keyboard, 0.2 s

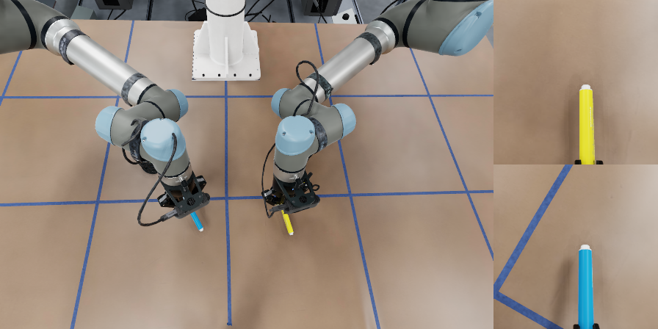R -134 750 216, 2 99 -12, -85 -5 -52, 14. L 144 760 217, 6 97 -21, -96 0 -28, 14. Camera 812, 5 91 41, 100 -5 0

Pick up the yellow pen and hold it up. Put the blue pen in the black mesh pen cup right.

R> a24 r17 w20 i5 j4 x14 L> x14
